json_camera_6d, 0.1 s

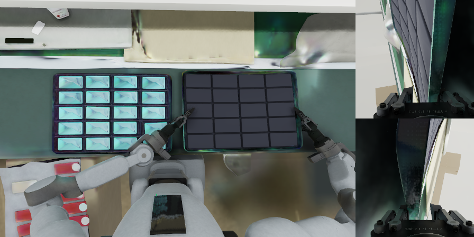R 544 -41 931, -56 -80 21, -21 -11 -97, 33. L 61 -37 905, 72 -63 31, -31 11 94, 34. Camera 950, 5 -3 -100
{"right": {"position": [0.544, -0.041, 0.931], "rotation": [-0.803, 0.586, 0.112, -0.214, -0.109, -0.971], "gripper": 0.033}, "left": {"position": [0.061, -0.037, 0.905], "rotation": [0.627, 0.771, 0.116, -0.309, 0.109, 0.945], "gripper": 0.034}}

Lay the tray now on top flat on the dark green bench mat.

{"right": {"position": [0.548, -0.043, 0.936], "rotation": [-0.817, 0.575, 0.032, -0.183, -0.207, -0.961], "gripper": 0.034}, "left": {"position": [0.056, -0.039, 0.909], "rotation": [0.642, 0.764, 0.066, -0.311, 0.181, 0.933], "gripper": 0.034}}
